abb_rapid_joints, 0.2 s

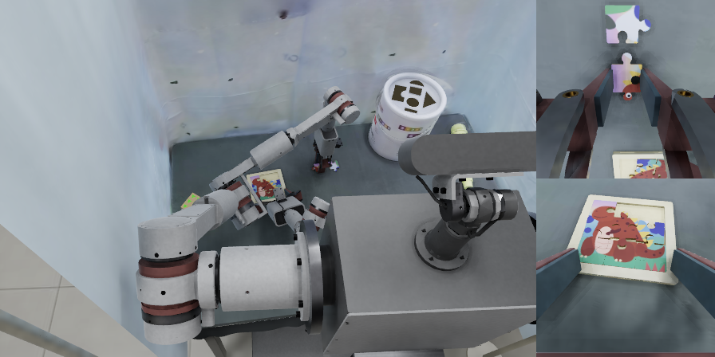R joints 120 -115 -148 -70 -20 73 48, 419 200 11, 70 22 -68, 29 -96 0, 78. L joints -127 -101 149 -74 -27 102 19, 517 44 22, 1 -1 -100, -99 -16 -1, 27. Camera -206 237 1112, 53 -2 -85, -4 -100 0
T_ROB_R: MoveAbsJ [120.1,-114.6,-148.2,-70.1,-20.3,72.9,48.0], vmax, fine, tool0;
T_ROB_R: g_MoveTo 78.2;
T_ROB_L: MoveAbsJ [-127.5,-101.0,148.6,-74.3,-26.5,102.2,19.2], vmax, fine, tool0;
T_ROB_L: g_MoveTo 27.2;

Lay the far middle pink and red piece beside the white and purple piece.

T_ROB_R: MoveAbsJ [120.7,-115.6,-147.2,-68.8,-19.2,74.6,47.4], vmax, fine, tool0;
T_ROB_R: g_MoveTo 78.1;
T_ROB_L: MoveAbsJ [-127.3,-101.2,148.9,-73.5,-26.3,101.5,19.4], vmax, fine, tool0;
T_ROB_L: g_MoveTo 23.2;
